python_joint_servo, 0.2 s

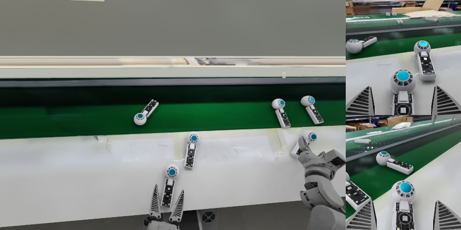R joints -88 4 35 -139 22 -58 -28, 417 -614 87, 59 -66 -47, -74 -67 0, 98. L joints 143 45 20 -158 -9 13 36, 267 89 88, 86 -22 -46, -24 -97 0, 99. Camera 288 116 758, 42 -9 -90, -6 -100 7
right.servo_j([-1.530, 0.075, 0.614, -2.424, 0.390, -1.007, -0.480])
right.gripper.move(0.098)
left.servo_j([2.494, 0.791, 0.354, -2.758, -0.148, 0.219, 0.629])
left.gripper.move(0.099)

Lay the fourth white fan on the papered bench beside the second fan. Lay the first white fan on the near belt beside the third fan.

right.servo_j([-1.514, 0.056, 0.617, -2.378, 0.387, -0.987, -0.469])
right.gripper.move(0.100)
left.servo_j([2.432, 0.765, 0.372, -2.738, -0.164, 0.253, 0.619])
left.gripper.move(0.100)
